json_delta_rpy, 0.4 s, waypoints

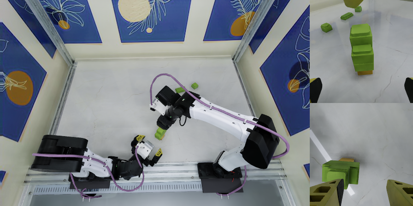R 217 -49 133, 18 27 -95, 84 -55 0, 49. L 120 15 75, 76 -58 -30, -63 -77 -9, 92. Camera -112 -6 851, 51 0 -86, -2 -100 -1

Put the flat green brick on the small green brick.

{"right": {"position": {"x": 63.8, "y": -30.0, "z": -8.4}, "rotation": {"roll": -4.6, "pitch": 2.2, "yaw": 15.4}, "grip": 0.54}, "left": {"position": {"x": 10.8, "y": -15.6, "z": 23.3}, "rotation": {"roll": -10.2, "pitch": -5.3, "yaw": 1.0}, "grip": 1.00}}
